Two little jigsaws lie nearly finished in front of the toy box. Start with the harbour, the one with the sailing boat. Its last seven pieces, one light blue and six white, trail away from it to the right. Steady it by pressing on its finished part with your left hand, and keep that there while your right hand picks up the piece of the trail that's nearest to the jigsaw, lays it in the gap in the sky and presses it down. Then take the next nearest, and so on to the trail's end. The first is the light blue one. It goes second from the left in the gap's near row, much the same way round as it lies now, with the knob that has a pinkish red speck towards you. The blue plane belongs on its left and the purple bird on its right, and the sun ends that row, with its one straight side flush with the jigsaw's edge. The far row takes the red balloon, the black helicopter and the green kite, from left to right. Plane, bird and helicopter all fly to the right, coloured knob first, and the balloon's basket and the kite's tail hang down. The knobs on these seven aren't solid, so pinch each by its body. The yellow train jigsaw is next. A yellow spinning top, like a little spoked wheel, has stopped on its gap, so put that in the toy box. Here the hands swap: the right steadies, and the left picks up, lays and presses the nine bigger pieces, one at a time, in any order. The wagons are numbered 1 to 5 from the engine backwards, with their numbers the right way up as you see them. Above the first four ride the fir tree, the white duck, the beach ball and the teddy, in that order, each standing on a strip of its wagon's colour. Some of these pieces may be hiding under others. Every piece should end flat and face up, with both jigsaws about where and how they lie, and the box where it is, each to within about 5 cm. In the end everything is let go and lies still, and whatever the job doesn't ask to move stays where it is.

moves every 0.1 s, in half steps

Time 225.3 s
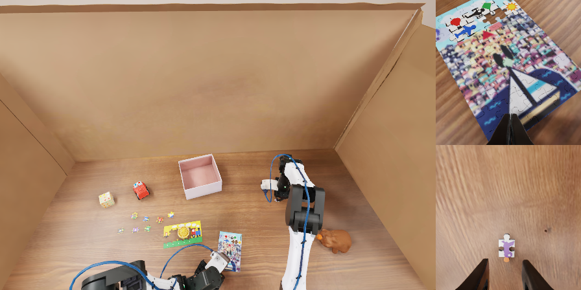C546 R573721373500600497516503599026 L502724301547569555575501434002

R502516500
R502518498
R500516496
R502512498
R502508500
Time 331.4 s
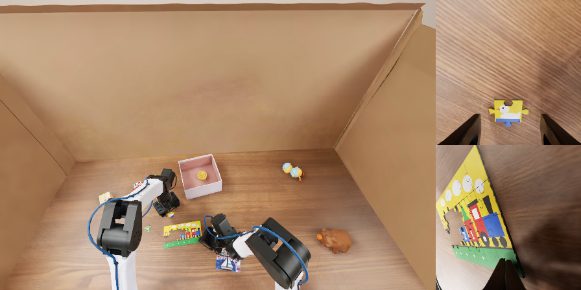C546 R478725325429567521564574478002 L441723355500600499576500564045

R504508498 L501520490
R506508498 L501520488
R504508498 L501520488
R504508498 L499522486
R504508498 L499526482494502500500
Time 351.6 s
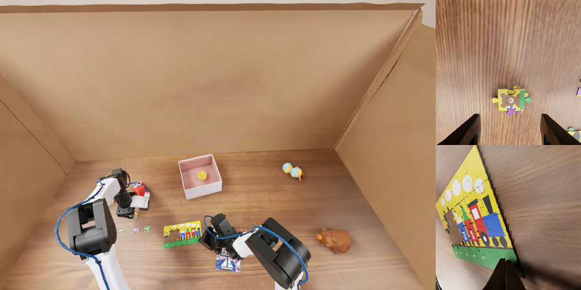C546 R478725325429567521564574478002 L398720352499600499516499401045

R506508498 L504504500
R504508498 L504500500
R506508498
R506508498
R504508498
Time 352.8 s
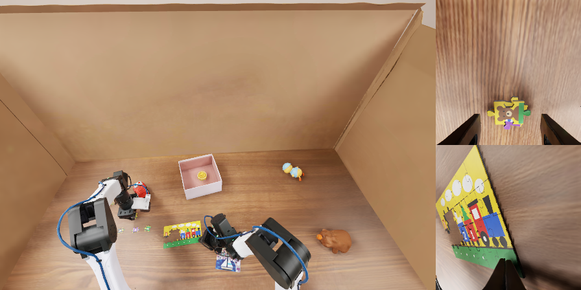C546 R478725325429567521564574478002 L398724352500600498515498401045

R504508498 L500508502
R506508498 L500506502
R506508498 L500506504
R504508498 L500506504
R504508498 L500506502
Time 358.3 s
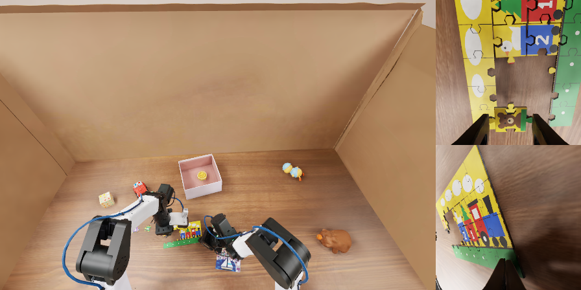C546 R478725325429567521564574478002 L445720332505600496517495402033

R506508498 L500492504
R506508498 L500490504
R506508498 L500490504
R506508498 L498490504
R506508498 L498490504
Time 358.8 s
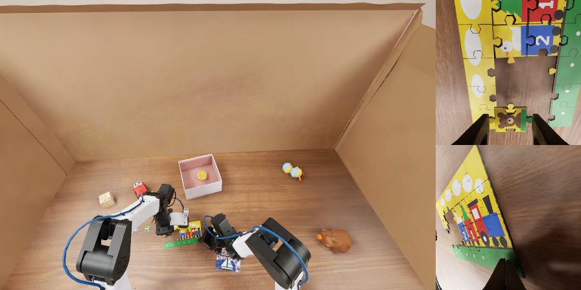C546 R478725325429567521564574478002 L445721332503600496518495402033

R506508498 L498490504
R504508498 L500490504
R506508498 L502492504
R506508498 L502494504
R506508498 L502496502
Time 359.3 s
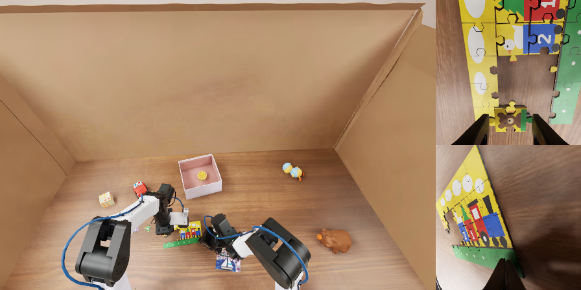C546 R478725325429567521564574478002 L444720333503600497518497402033

R506508498
R506508498
R506508498
R506508498
R506508498 L502504502502502500500
R506508498 L504510500
R504508498 L504516498502502502500
R506508498 L504522496
R506508498 L503526490498500506500
R504508498 L501526488496500506500
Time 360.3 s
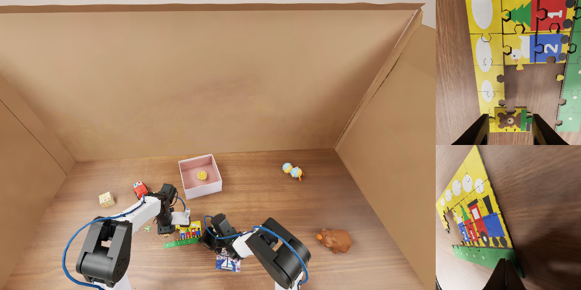C546 R478725325429567521564574478002 L446720334502600501517500401033

R506508498 L499528486496500506500
R506508498 L497530486494498506500
R506508498 L497530484494498504500
R506508498 L497530486494498504500
R506508498 L495528484492500504500
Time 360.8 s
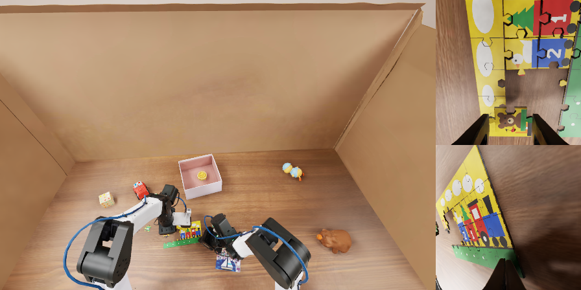C546 R478725325429567521564574478002 L447721334501600502517502401033

R506508498 L497528484492500504500
R506508498 L497528484492500504500
R506508498 L497528484492500504500
R506508498 L495528484492500502500
R506508498 L495526484492500502500
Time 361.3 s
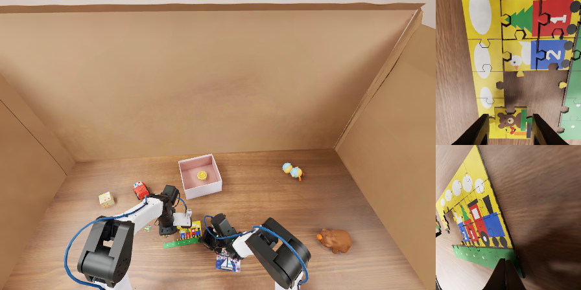C546 R478725325429567521564574478002 L447722334500600502517502401033

R504508498 L495522486492500502500
R504506498 L496514492
R504506498 L496506498
R504508498
R504506498
R504506498
R504508498
R504506498
R504506498
R504506498 L498490506
R504506498 L493480510500500496500
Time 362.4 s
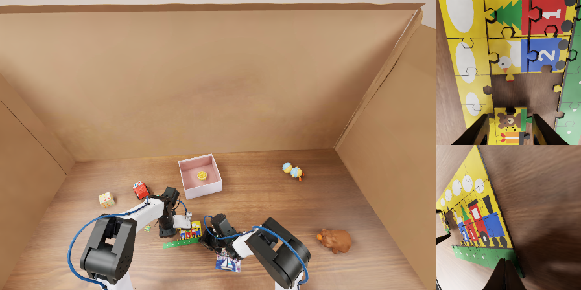C546 R478725325429567521564574478002 L446724332499600498517498401033

R504506498 L491470510500500494500
R504506498 L489460513501500490500
R504508498 L495462516505500490500
R504506498 L501466518509500490500
R504506498 L509476517508500494500
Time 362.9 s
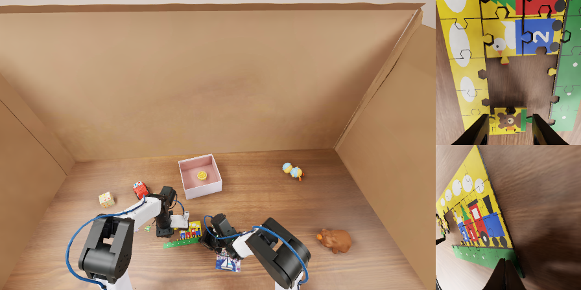C546 R478725325429567521564574478002 L444723331500600495517495402033

R504506498 L511482515508500494500
R504506498 L511488515508500496500
R504506498 L513492511508500498500
R504506498 L511496511508500498500
R504506498 L512500505
R504506498 L508502498502498502500
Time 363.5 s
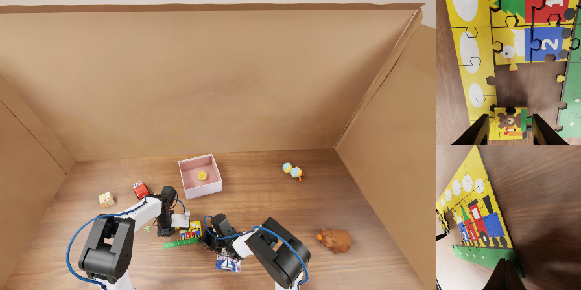C546 R478725325429567521564574478002 L445724333500600498516498401033

R504506498 L508502498
R504506498 L506504498
R504506498 L504504498
R504506498 L504504496
R504506498 L504504498
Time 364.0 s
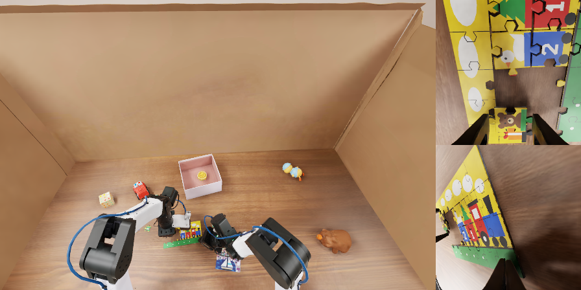C546 R478725325429567521564574478002 L445724333500600498516498401033

R504506498 L504502498
R504506498 L504502498
R504506498 L504500498
R504506498
R504506498
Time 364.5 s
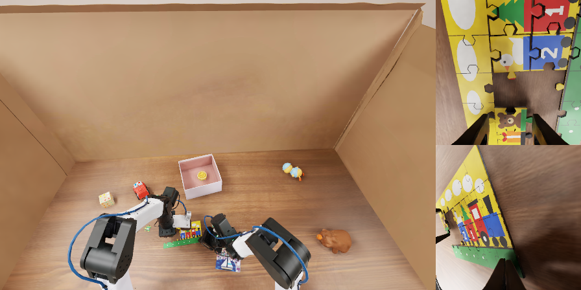C546 R478725325429567521564574478002 L446725332499600498517498401033

R504506498
R504506498
R504506498
R504506498
R504506498
R504506498
R504506498
R504506498
R504508498 L500500500502500500507
R504506498 L500500500502500500507
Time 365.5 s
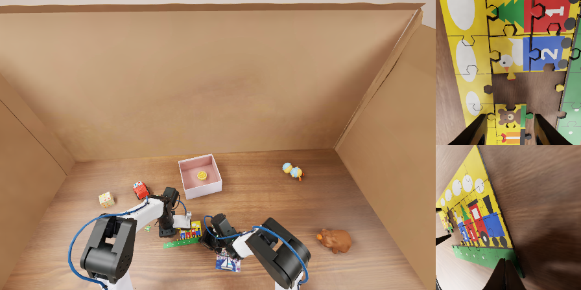C546 R478725325429567521564574478002 L446725332499600498517498402038

R504506498
R504506498 L500496502
R504506498 L502490506
R504506498 L502484508506500498500
R504506498 L502484508506500498500
R504506498 L502484508
R504506498 L502486508
R504506498 L502486508
R504506498 L502486508
R504506498 L502486508
R504506498 L502488506
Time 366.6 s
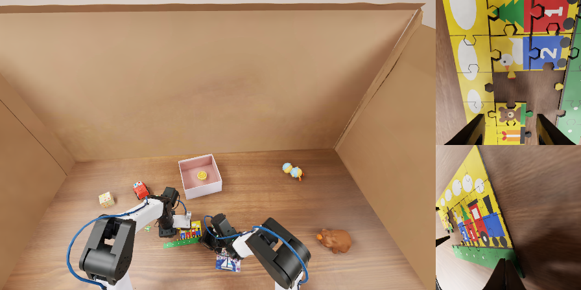C546 R478725325429567521564574478002 L446724333499600499517500401039

R504506498 L502492504
R504506498 L500496504
R504506498
R504506498
R504506498
R504506498
R504506498 L500498502500500500466
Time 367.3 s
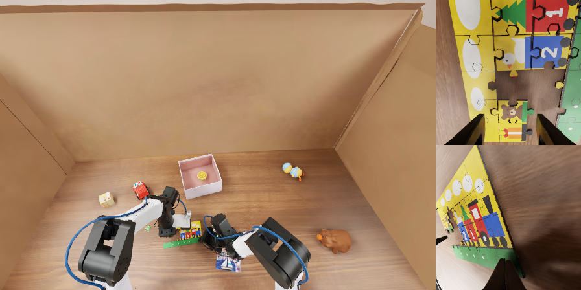C546 R478725325429567521564574478002 L446723333500600500517500401039

R504506498 L500498502500500500466
R504506498 L502498502500500500487
R504506498
R504506498
R504506498
R504506498 L502504502
R504506498 L502508500
R504506498 L500512498496500502500
R504506498 L500516496
R504506498 L500520494494500502500
R504506498 L498524492492500502500
R504506498 L499528490492500502500
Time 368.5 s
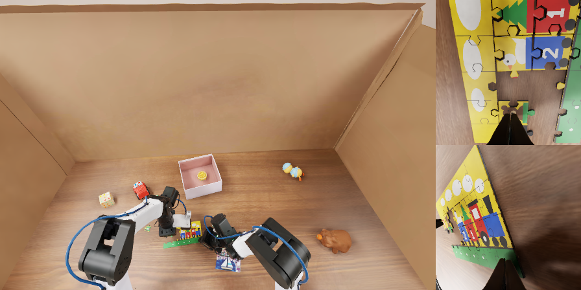C546 R478725325429567521564574478002 L446724333499600500517500401002

R504506498 L499528490490500501500
R504506498 L499526490492500502500
R504506498 L498524492492500502500
R504506498 L500520492494500502500
R504506498 L500518494494500502500
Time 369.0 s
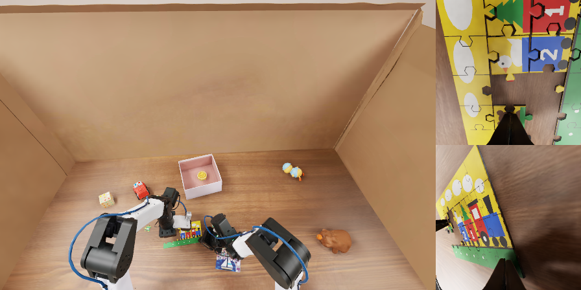C546 R478725325429567521564574478002 L446725332499600498517498402002

R504506498 L500516494
R504506498 L500518494
R504506498 L502500502502500500500
R504506498 L503482510508500498500
R504506498 L503476512510500499500
R504506498 L503468514512500497500
R504506498 L503470514512500499500
R504506498 L503476510510500499500
R504506498 L504484508508500498500
R504506498 L502484508506500498500
R504506498 L502484508506500498500
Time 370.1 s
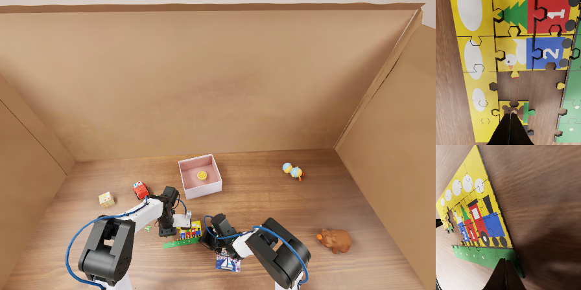C546 R478725325429567521564574478002 L446723333500600500517500401002

R504506498 L502484508506500498500
R504508498 L502486506506500498500
R504506498 L502492504
R504506498
R504506498
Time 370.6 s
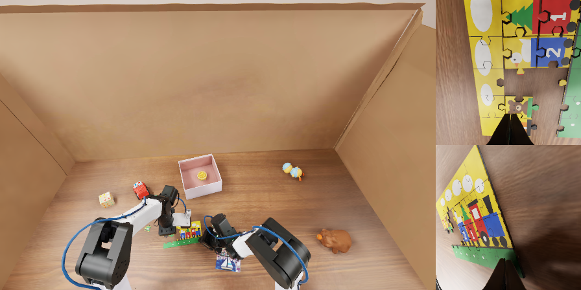C546 R478725325429567521564574478002 L446721334500600503517503402002

R504506498
R504506498
R504506498
R504506498 L494492502
R504506498 L490480503
R504506498 L465470516498504502538
R504506498 L444462529500508502538
R504506498 L436468533500508502518
R504506498 L430478530498510502500
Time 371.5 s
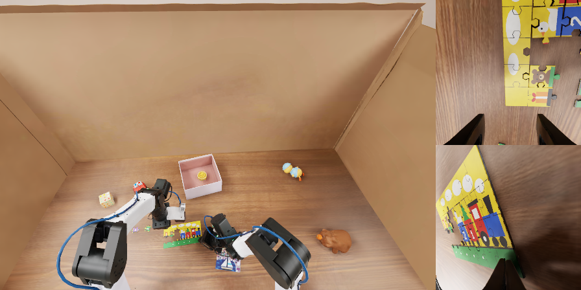C546 R478725325429567521564574478002 L440715339500600505517505402040

R504506498 L426488530496514502500
R504506498 L416496532494514502500
R504506498 L433508521490514501500
R504506498 L433514519488516501500
R504506498 L429514520490516501500
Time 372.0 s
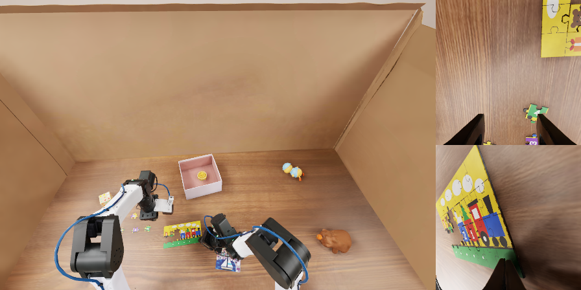C546 R478725325429567521564574478002 L426711346499600505512506401040

R504506498 L414516528490516501500
R504506498 L431516516490514501500
R504506498 L431522516490518499500
R504506498 L429526514488520499500
R504506498 L421528516490520499500
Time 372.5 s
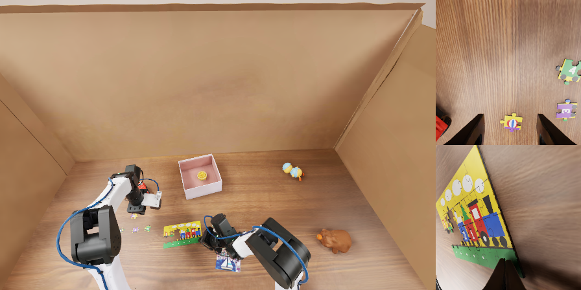C546 R478725325429567521564574478002 L411712353499600504505505400040

R504508498 L433528511490518499500
R504506498 L448532501490518499500
R504506498 L458536498490516497500
R504508498 L462538492488514497500
R504506498 L466538492490512497500
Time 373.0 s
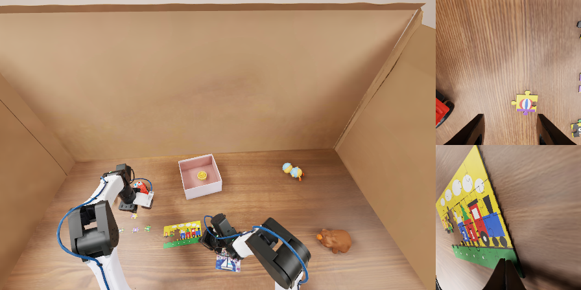C546 R478725325429567521564574478002 L402714355499600503496503400040

R504506498 L470534492490510497500
R504506498 L474532491490508497500
R504506498 L479532487492506498500
R504506498 L485534483492504498500
R504506498 L489538479490502497500
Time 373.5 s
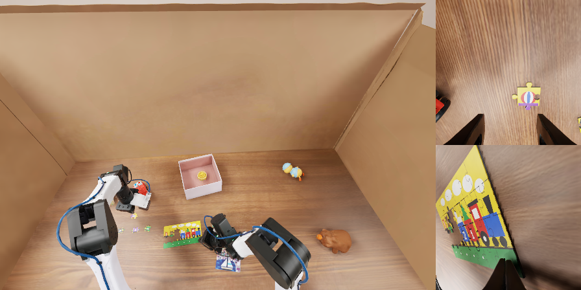C546 R478725325429567521564574478002 L400716356498600503493503400040

R504506498 L491540478490500497500
R504508498 L493540474488500495500
R504506498 L493538472486500495500
R504506498 L493536474488500495500
R504506498 L495536474488500495500
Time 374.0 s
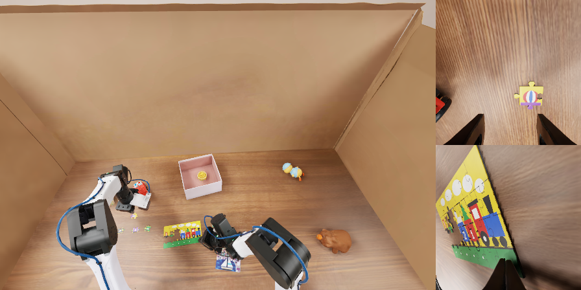C546 R478725325429567521564574478002 L399717356498600504493504400040

R504506498 L495536474488500495500
R504506498 L497530480490500497500
R504506498 L501520486492500498500
R504506498 L500508494
R504506498
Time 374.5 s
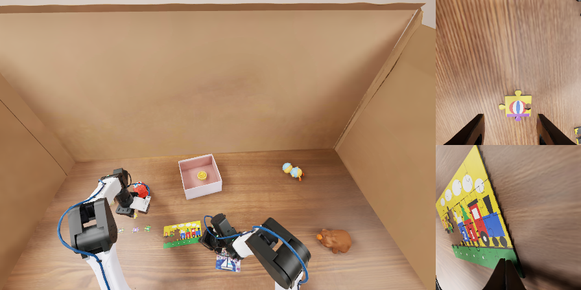C546 R478725325429567521564574478002 L399721353500600499493499400040

R504506498
R504508498
R504506498
R504506498
R504508498 L498508498
R504506498 L496514496
R504506498 L496518492
R504506498 L496518496
R504506498 L498516498
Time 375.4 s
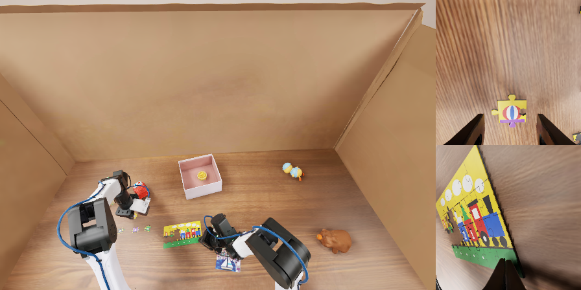C546 R478725325429567521564574478002 L398723352500600498493498400040

R504506498 L500514498
R504506498 L500512498
R504506498 L500508500
R504506498 L498506502
R504506498 L500510500
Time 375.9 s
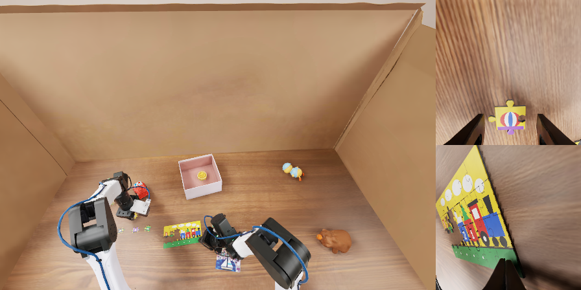C546 R478725325429567521564574478002 L398725351500600498493498400040

R504506498 L500512500
R504506498 L500510498
R504506498 L500506500
R504506498
R504506498
R504506498
R504506498
R504506498
R504506498
R504506498
R504506498
R504506498
R504506498
R504506498
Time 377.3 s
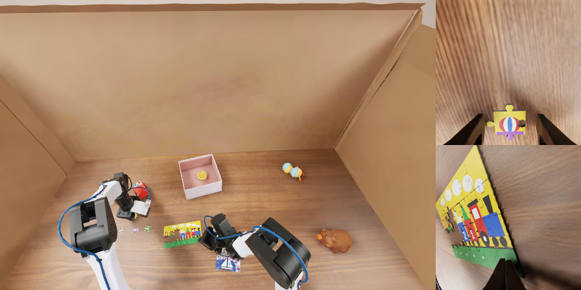C546 R478725325429567521564574478002 L398726351500600498493498400040

R504506498 L500502500500500500487
R504506498 L500502500500500500487
R504506498 L500502498498500500493
R504506498 L500502496
R504506498
R504506498
R504506498 L498488502502500500500
R504506498 L498476506506500502500
R504506498 L504466506506492502500
R504506498 L512456503506484502500
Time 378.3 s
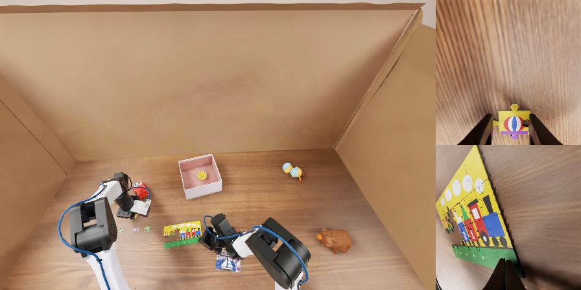C546 R478725325429567521564574478002 L398726351500600499494499400028

R504506498 L534446496506452500500
R504506498 L557438491508424498500
R504506498 L579434490510402499500
R504506498 L593438491510390499500
R504506498 L601446487508382496500
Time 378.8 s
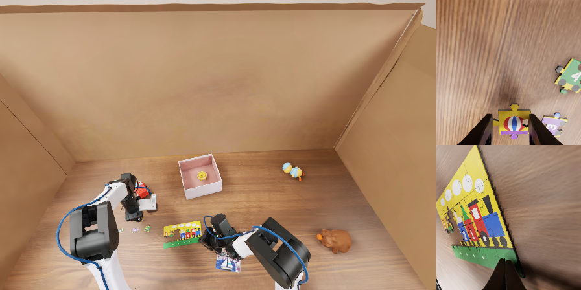C546 R478725325429567521564574478002 L407722347501600497532497405028

R504506498 L603454485506378496500
R504506498 L607458484504376494500
R504506498 L609460482504374494500
R504506498 L611462480504372496500
R504506498 L613464478502372496500
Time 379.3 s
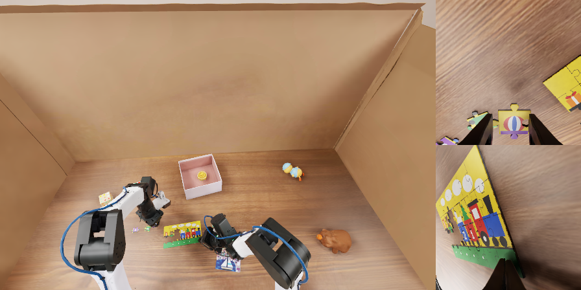C546 R478725325429567521564574478002 L430719339503600494589495455028

R504506498 L611468480502374496500
R504506498 L607472480502376496500
R504506498 L587474487504404498500
R504508498 L566476495506432498500
R504506498 L542484506510458499500
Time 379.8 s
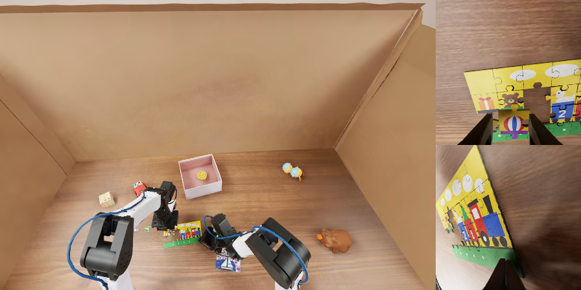C546 R478725325429567521564574478002 L446719334504600491599497510028

R504508498 L530492510512476501500
R504506498 L522494509512486501500
R504506498 L520492509510492503500
R504506498 L514488509510496503500
R504506498 L511486511510498503500
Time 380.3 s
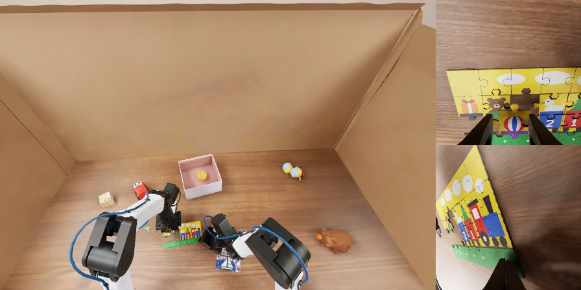C546 R478725325429567521564574478002 L449721333505600493598497517028

R504506498 L509486511508498502500
R504506498 L509484513508498500500
R504508498 L507484512510498501500
R504506498 L507484512508500500500
R504506498 L507484510508500502500
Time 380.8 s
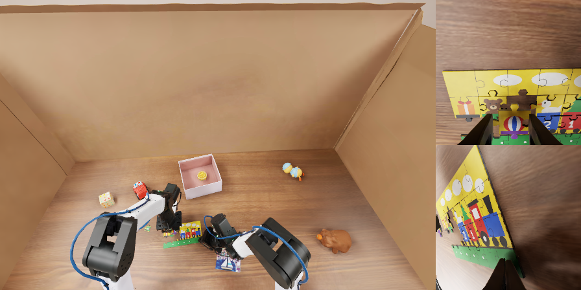C546 R478725325429567521564574478002 L449722334504600494598497518028

R504506498 L504484508508500502500
R504506498 L502484508506498500500
R504506498 L500488508
R504506498 L498496506
R504506498 L498498504
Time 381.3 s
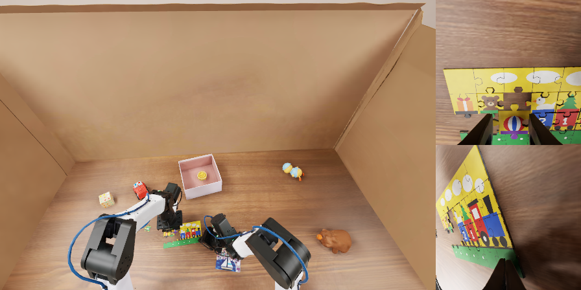C546 R478725325429567521564574478002 L450720334504600496598497518028

R504506498 L500498504
R504506498 L500498504
R504506498 L500498504
R504506498 L500498504
R504506498 L502498504
R504506498 L502498504
R504506498 L502498504
R504506498
R504506498
R504506498
R504506498
R504506498 L500506496500498502500
R504506498 L500512494500496502500
R504506498 L500518494500494504500
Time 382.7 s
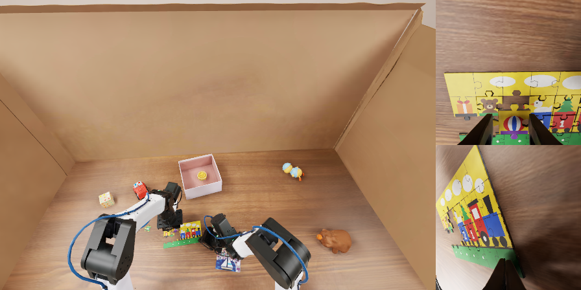C546 R478725325429567521564574478002 L450720336504600498598496519028

R504508498 L501524490500496506500
R504508498 L501528484498498506500
R504506498 L499532478494498506500
R504506498 L497532476492498506500
R504506498 L499532476492500506500
